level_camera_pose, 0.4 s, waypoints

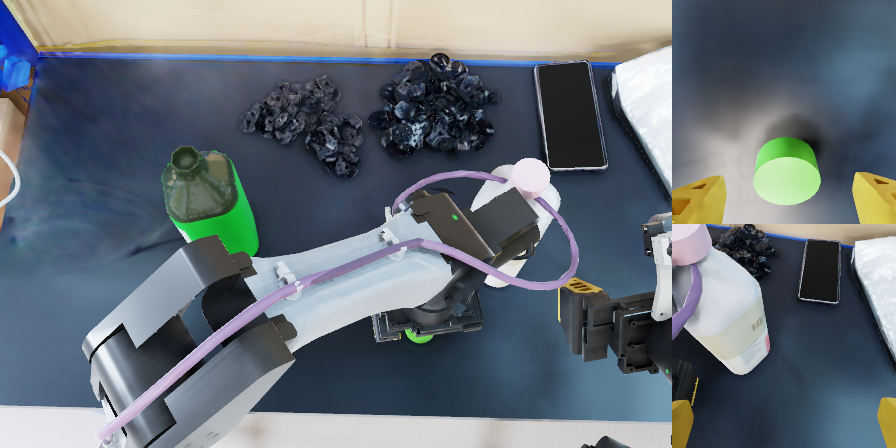R 240 615 185, -12 65 75, 99 -1 16, 90. L 66 784 193, 0 100 -1, 99 0 13, 60. Camera 815, -4 93 37, 100 4 0
R560654296488565575599499516090 L516696298500600499599500513060

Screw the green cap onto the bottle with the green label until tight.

R560654296488565575599499516091 L516699297500600499599500512059
